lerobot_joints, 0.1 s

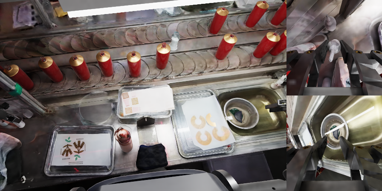R joints -105 21 118 -57 100 98 -16, 375 -718 231, 22 53 -82, -32 -75 -58, 35. L joints -107 -45 99 -96 -50 100 22, 464 645 244, 6 -7 -100, -56 -83 2, 31. Camera 70 15 1171, 44 -5 -90, -11 -99 0
{"right_j1.pos": -105.2, "right_j2.pos": 21.5, "right_j3.pos": 117.6, "right_j4.pos": -57.0, "right_j5.pos": 100.3, "right_j6.pos": 98.3, "right_j7.pos": -16.1, "right_grip.pos": 46, "left_j1.pos": -107.1, "left_j2.pos": -45.2, "left_j3.pos": 99.3, "left_j4.pos": -95.8, "left_j5.pos": -50.4, "left_j6.pos": 100.3, "left_j7.pos": 21.9, "left_grip.pos": 41}

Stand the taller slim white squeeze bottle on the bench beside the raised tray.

{"right_j1.pos": -105.2, "right_j2.pos": 21.5, "right_j3.pos": 117.6, "right_j4.pos": -57.0, "right_j5.pos": 100.3, "right_j6.pos": 98.3, "right_j7.pos": -16.1, "right_grip.pos": 48, "left_j1.pos": -104.5, "left_j2.pos": -45.5, "left_j3.pos": 101.3, "left_j4.pos": -105.2, "left_j5.pos": -49.8, "left_j6.pos": 106.9, "left_j7.pos": 13.5, "left_grip.pos": 0}
